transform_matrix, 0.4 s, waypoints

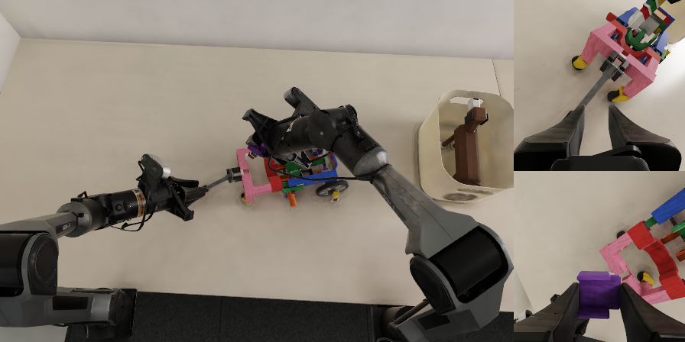R 327 10 192, 21 51 -83, -37 -75 -55, 37. L 259 146 97, 44 -70 -56, -62 -69 37, 22. Camera -3 0 878, 37 2 -93, 6 -100 0
right matrix: 0.905 -0.369 0.214 0.327 -0.426 -0.748 0.509 0.010 -0.028 -0.551 -0.834 0.192; gripper: 0.037
left matrix: 0.648 -0.623 0.438 0.259 -0.185 -0.687 -0.703 0.146 0.739 0.375 -0.560 0.097; gripper: 0.022

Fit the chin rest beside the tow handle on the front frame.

right matrix: 0.988 0.044 0.147 0.322 -0.050 -0.813 0.580 -0.008 0.145 -0.581 -0.801 0.186; gripper: 0.000
left matrix: 0.657 -0.617 0.434 0.258 -0.176 -0.685 -0.707 0.146 0.733 0.388 -0.559 0.094; gripper: 0.023
